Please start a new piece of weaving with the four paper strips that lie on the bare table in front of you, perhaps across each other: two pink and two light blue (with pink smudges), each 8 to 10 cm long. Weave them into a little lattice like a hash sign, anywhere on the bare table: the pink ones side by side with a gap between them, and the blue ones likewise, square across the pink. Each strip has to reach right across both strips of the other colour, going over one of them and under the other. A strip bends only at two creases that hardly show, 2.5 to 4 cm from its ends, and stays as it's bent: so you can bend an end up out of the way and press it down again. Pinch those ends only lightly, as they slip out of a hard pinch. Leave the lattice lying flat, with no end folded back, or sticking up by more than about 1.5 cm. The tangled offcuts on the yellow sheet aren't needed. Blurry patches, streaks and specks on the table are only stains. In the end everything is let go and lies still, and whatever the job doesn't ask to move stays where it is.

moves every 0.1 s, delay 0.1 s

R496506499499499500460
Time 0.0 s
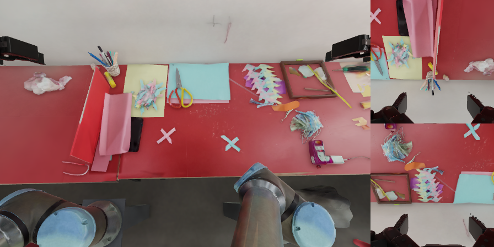C567 R596586325497587548400499497087 L408584320499587549400501498088

R492511497498497499460
R481527494496493498460
R473538491495490497460
R463553488492486496474
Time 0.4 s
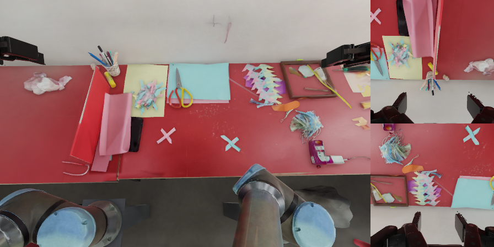C567 R590594323496589545401500490044 L408584320499587549400501498088

R459558486491485496483
R457563486491484495500
R458564486491484496500
R459565487491484495500
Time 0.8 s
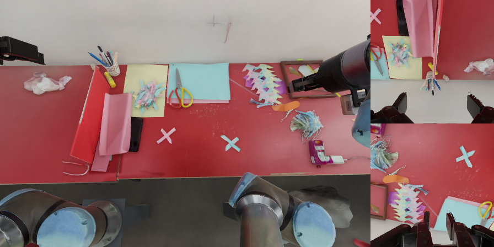C567 R575615318494594534404504471027 L408584320499587549400501498088

R460565487490484496500
R461567487491484495500
R463567487490484496500
R465569488491484495500
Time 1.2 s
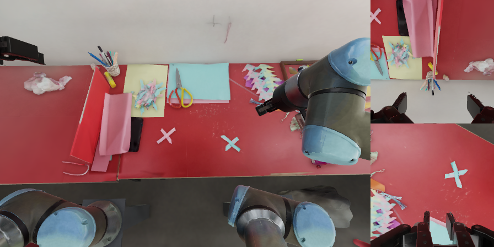C567 R561639313494598521413505451027 L408584320499587549400501498088

R467569489490484496500
R470571489491484495500
R473572490490484496500
R480568492491485496500
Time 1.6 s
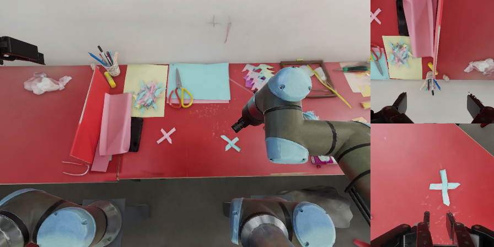C567 R550664309497600509424503435027 L408584320499587549400501498088

R485562494492487496500
R493544496495491497500
R496530498496494498500
R500512499498497499500
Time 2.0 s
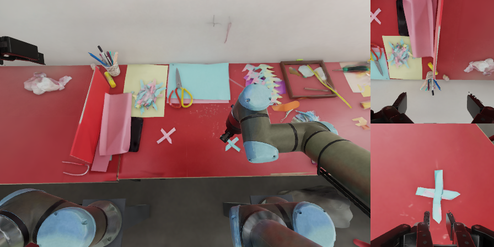C567 R546682308500600501434500425027 L408584320499587549400501498088

R500506500
hold
hold
hold
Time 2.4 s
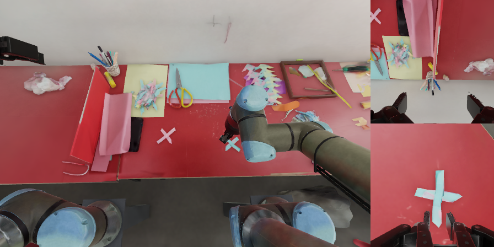C567 R546683308500600500434500424027 L408584320499587549400501498088

hold
R500504500
R500508501
R499514500
R499516499
R500515499
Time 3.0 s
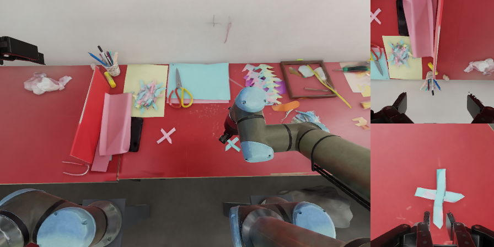C567 R546687308500600500435500424027 L408584320499587549400501498088

R501511499
R500507499
R500504499
R500502499
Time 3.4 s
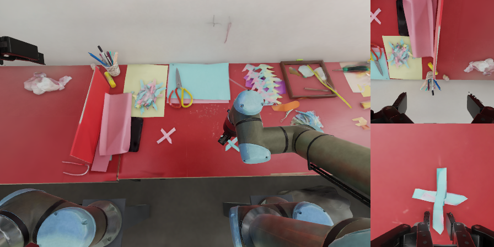C567 R546690308500600500435500424027 L408584320499587549400501498088

hold
R501501499500500500489
R500501499500500500489
R500501499500500500490
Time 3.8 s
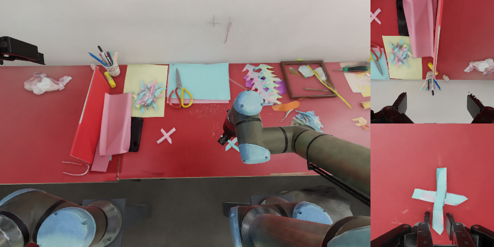C567 R546690308500600500435500424015 L408584320499587549400501498088

hold
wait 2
R500495500
R500489500
R493485502500496500500
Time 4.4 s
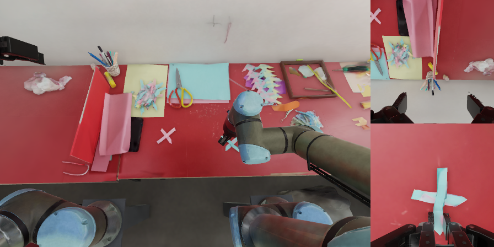C567 R546689307500600500435500424015 L408584320499587549400501498088

R487485505500491500500
R468488508500478500500
R454490510501469501500
R443495511501463501500
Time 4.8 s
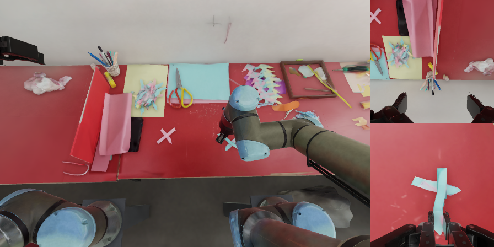C567 R537685309500600500453500412015 L408584320499587549400501498088

R443498511500463500500
R443501512500463500500
R443503512500462500500
R458507509500472500500
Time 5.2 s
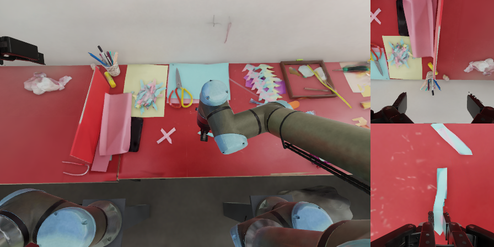C567 R516685313500600500498500400015 L408584320499587549400501498088

R470509506500480500500
R488506503500492500500
R494502502500496500500
hold
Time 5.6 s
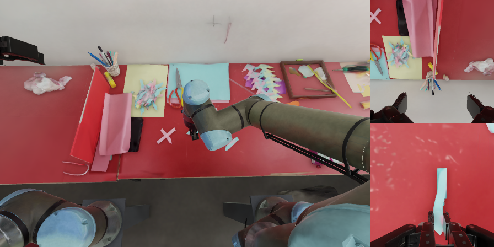C567 R509687314500600500515500401015 L408584320499587549400501498088

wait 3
R499504500500499501500
R499508500500499502500
R500508500499499510500
R501504500498500517500
R502499500496500528500
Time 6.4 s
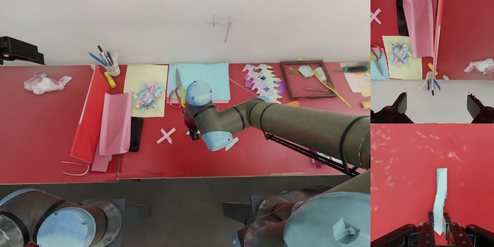C567 R509690315490599498516500401015 L408584320499587549400501498088

R501496500495500534500
R503495500494500538500
R503495501495500538500
R503497501496500531500
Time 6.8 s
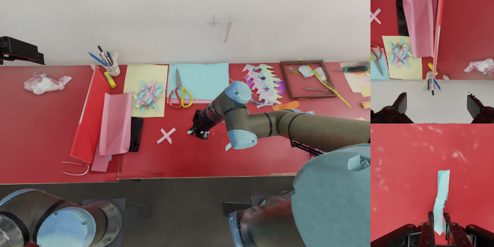C567 R509688315448585491516500401015 L408584320499587549400501498088

R502499500497500524500
R501500499498500512511
R501501499499500505511
R500501499500500500509
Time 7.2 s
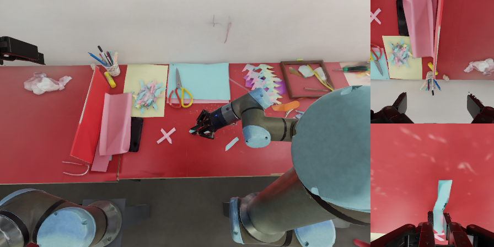C567 R510688315432572489516500401027 L408584320499587549400501498088

hold
hold
hold
R504493500
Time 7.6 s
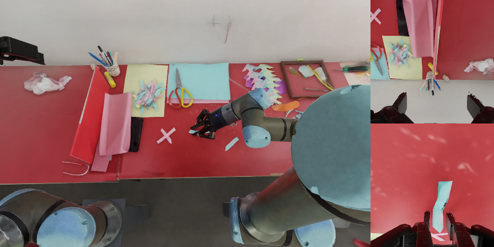C567 R510688315432572489516500401026 L408584320499587549400501498088

R508487501
R500480501503496495500
R489478501505492490500
R464482498511482476500
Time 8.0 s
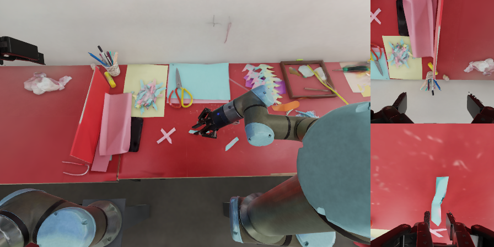C567 R509683314436576488520501402026 L408584320499587549400501498088

R449488497516475466500
R435497495520469459500
R436504495519469458500
R452512496514477468500
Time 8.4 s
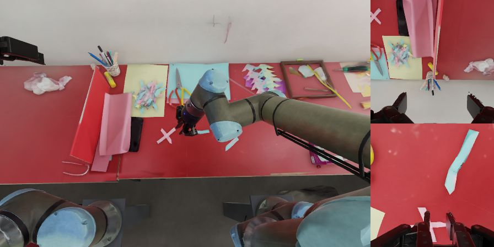C567 R490681312481598492554504416026 L408584320499587549400501498088

R467516498510485478500
R488513500504494492500
R493505501502497497500
hold
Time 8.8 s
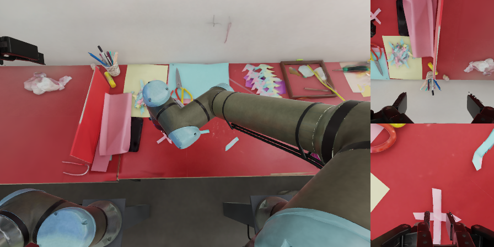C567 R481685312500600500565500424026 L408584320499587549400501498088

hold
hold
R498507498
R497514497500498500500
R497516496
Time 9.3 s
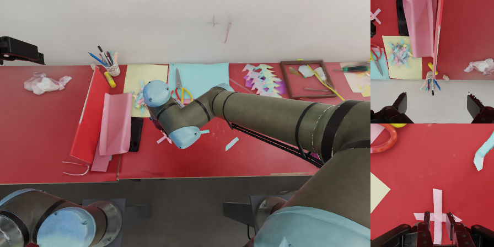C567 R481687311500600500565500424026 L408584320499587549400501498088

R498513497
R499507498
R500505499
hold
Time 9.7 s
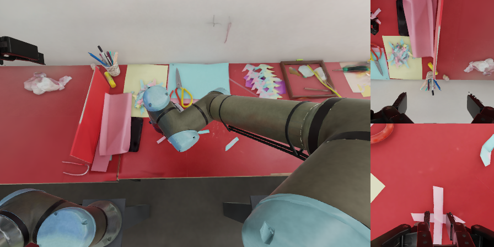C567 R480690311500600500566500425026 L408584320499587549400501498088

hold
R500501500500499500487
R500501500500499500487
R500501500500500500489
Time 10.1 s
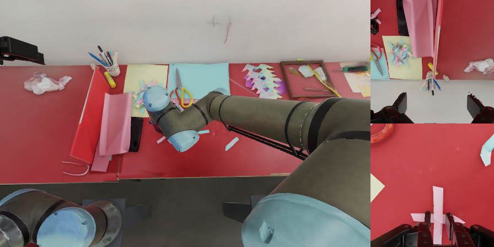C567 R480690311500600500567500426013 L408584320499587549400501498088

hold
hold
hold
R500493500
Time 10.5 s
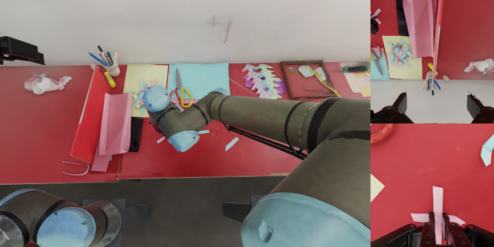C567 R480690311500600500566500425013 L408584320499587549400501498088

R500486500
R507477500500495500500
R513473502501490500500
R533477501501476500500
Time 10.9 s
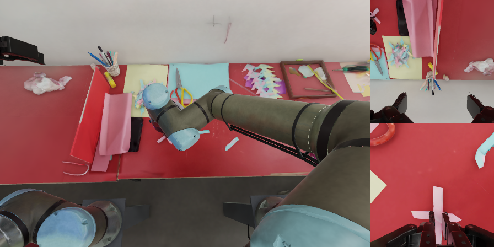C567 R483684310500600500571500429013 L408584320499587549400501498088

R548483500500467500500
R559491499500460501500
R557494500500460501500
R557501500500460501500
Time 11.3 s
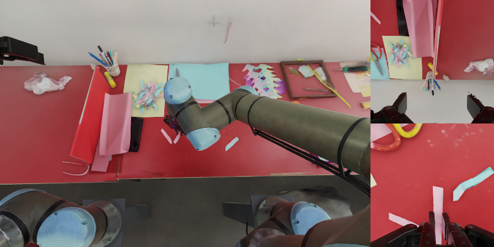C567 R501680310500600500594500467013 L408584320499587549400501498088

R557504500500460500500
R544511500501470500500
R530513501501479500500
R512510501501492500500
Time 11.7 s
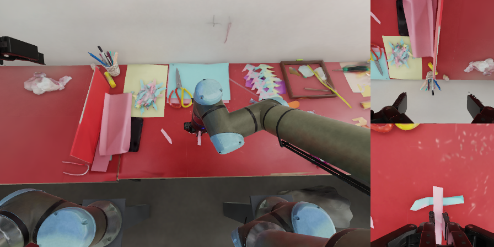C567 R518684310500600500600500506013 L408584320499587549400501498088

R505504501500497500500
hold
hold
hold
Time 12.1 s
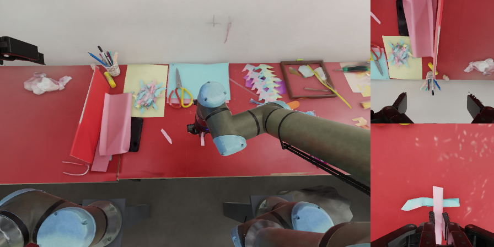C567 R519685310500600500600500509013 L408584320499587549400501498088

hold
R500507500
R500515499
R500516499
R500511499
R500505499
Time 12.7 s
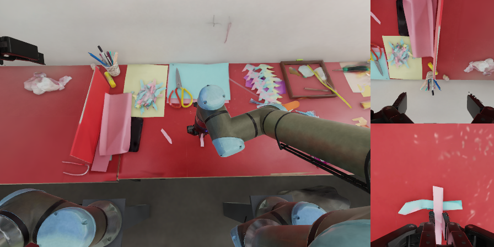C567 R519689311500600500600500509013 L408584320499587549400501498088

R500504499
R500502499500500500513
R500501499500500500513
R500500499500500500512
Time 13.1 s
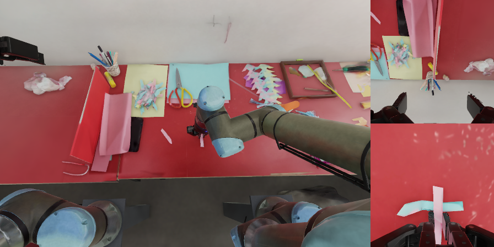C567 R519690310500600500600500509026 L408584320499587549400501498088

hold
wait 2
R500496500
R500492500
R508487499500507500500
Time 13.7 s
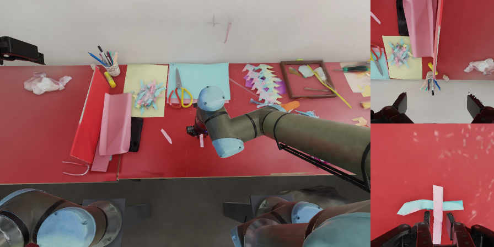C567 R519689310500600500600500509026 L408584320499587549400501498088

R516484498500513500500
R540487492500532500500
R557492486500545500500
R570497483500556500500
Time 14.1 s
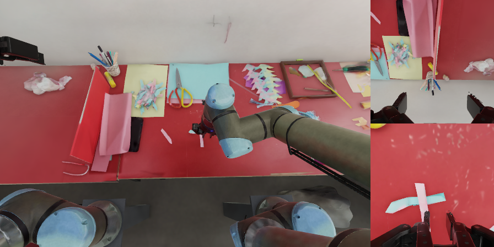C567 R531685308500600500597500476026 L408584320499587549400501498088

R569499483500556500500
R553501488500542500500
R536501492500528500500
R515501497500511500500
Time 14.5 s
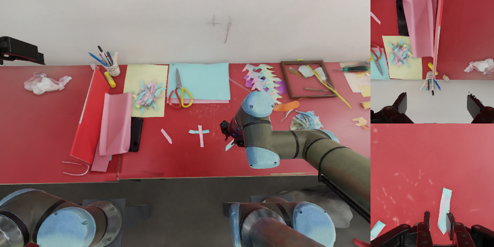C567 R551684303500600500570500429026 L408584320499587549400501498088

R507500498500506500500
hold
hold
hold
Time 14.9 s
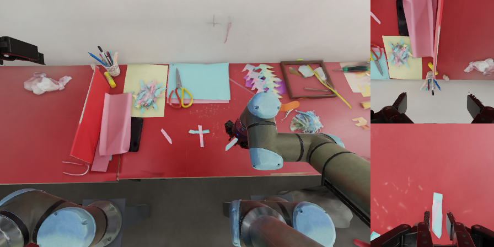C567 R553684303500600500566500425026 L408584320499587549400501498088

hold
R500509500
R500517500
R500519500
R500513500
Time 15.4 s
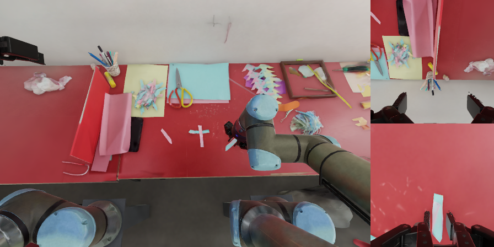C567 R553689303500600500566500425026 L408584320499587549400501498088

R500506500
R500504500
hold
hold
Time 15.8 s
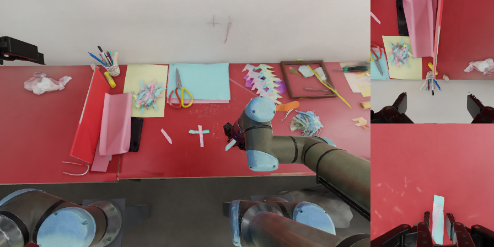C567 R553691303500600500566500425026 L408584320499587549400501498088

R500500500500500500490
R500500500500500500490
R500500500500500500491
hold
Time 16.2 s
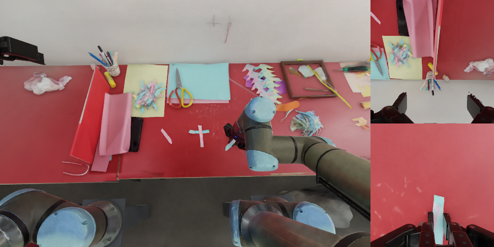C567 R553691303500600500566500425016 L408584320499587549400501498088

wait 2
R500495500
R500489500
R493485501500504500500
R486484503501507500500
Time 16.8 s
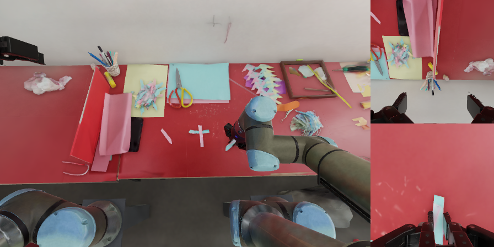C567 R552688302500600500565500424016 L408584320499587549400501498088

R467488504501516500500
R453490505501522500500
R442495505500527500500
R442498505500526500500
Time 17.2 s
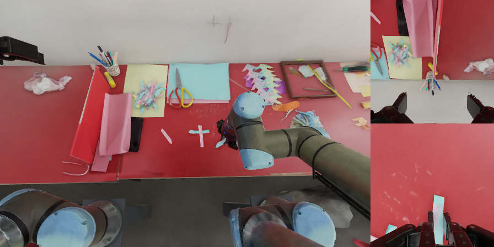C567 R538684303500600500545500411016 L408584320499587549400501498088

R442501505500526500500
R442503506500527500500
R456505505500521500500
R470508503500514500500
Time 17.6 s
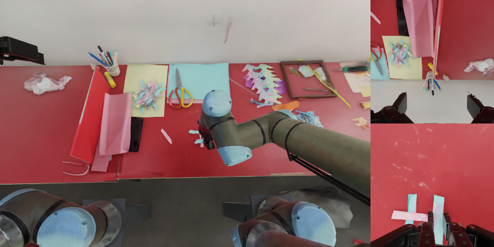C567 R518685305500600500514500401016 L408584320499587549400501498088

R487505502500505500500
R494502501
hold
hold
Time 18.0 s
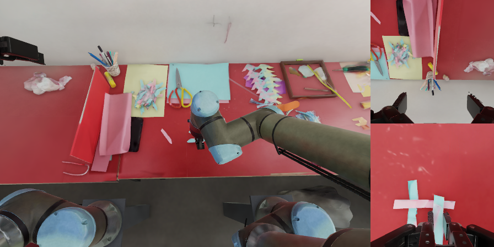C567 R515687305500600500510500400016 L408584320499587549400501498088

hold
R500503501
R500506501500498500500
R500508500
R500507500
R500505500
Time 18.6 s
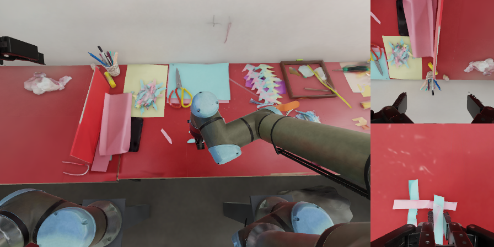C567 R514689305500600500511500401016 L408584320499587549400501498088

R500504500
R500502499500501500510
R501501499500501500510
R501501499500500500509
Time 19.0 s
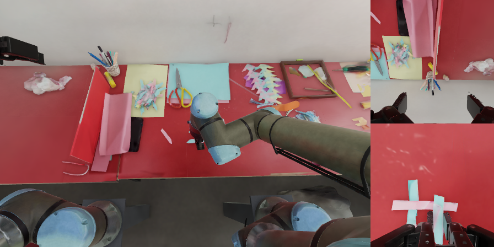C567 R514690305500600500511500401027 L408584320499587549400501498088

R500500500
hold
hold
R500494500
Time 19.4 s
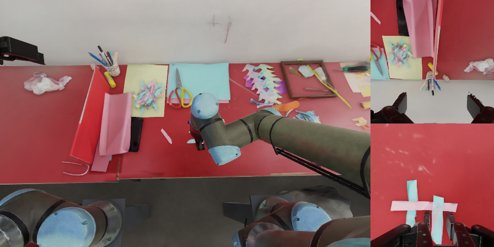C567 R515690305500600500511500401026 L408584320499587549400501498088

R500488501
R491478502500508500500
R483474504500515500500
R459477507501536500500
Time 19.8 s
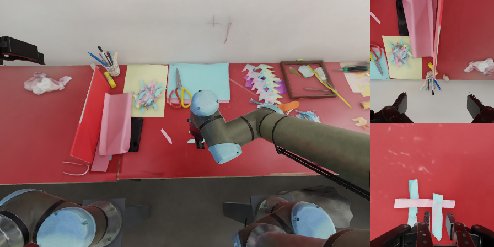C567 R512684305500600500503500400026 L408584320499587549400501498088

R445485510501549500500
R454493507500539500500
R454501507499540500500
R448506508500546500500
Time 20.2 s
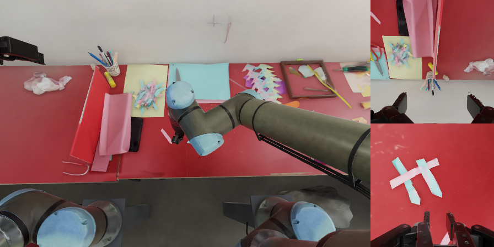C567 R496680308500600500456500410026 L408584320499587549400501498088

R446513508500547500500
R464517505500532500500
R485513502500513500500
R493506501500506500500
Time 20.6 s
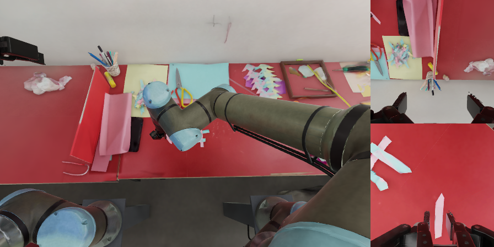C567 R481685310500600500420500440026 L408584320499587549400501498088

hold
hold
hold
R501509501
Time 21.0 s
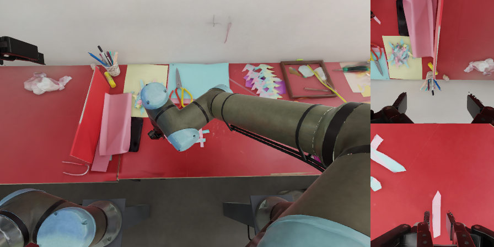C567 R481685310500600500420500440026 L408584320499587549400501498088

R501517501
R501518501
R501513499
R501507499
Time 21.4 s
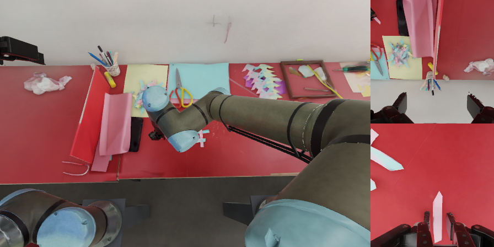C567 R481689310500600500420500441026 L408584320499587549400501498088

R501505499
R501502500
hold
R501501499500500500487
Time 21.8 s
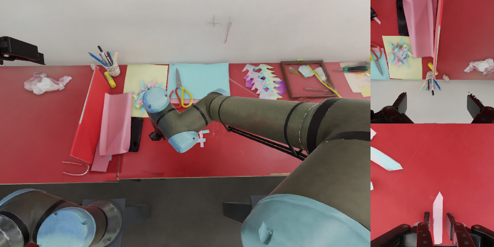C567 R481690310500600500420500441026 L408584320499587549400501498088

R501501499500500500487
R500501500500500500488
hold
hold
